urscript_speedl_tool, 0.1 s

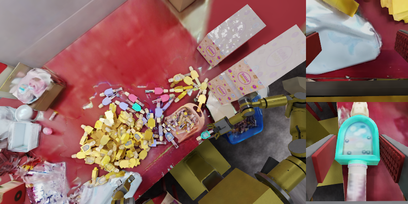R 397 1268 -108, -46 78 -42, -52 15 84, 50. L -180 1176 -407, 0 100 -1, 76 1 66, 83. Camera 1304, 0 100 10, 100 0 0

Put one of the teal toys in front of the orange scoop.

speedl(in_tool([0.000, 0.006, 0.004, 0.00, 0.03, 0.00]), a=5) # right
rq_move(64) # right
speedl(in_tool([0.000, 0.000, 0.000, 0.00, 0.00, 0.00]), a=5) # left
rq_move(0) # left
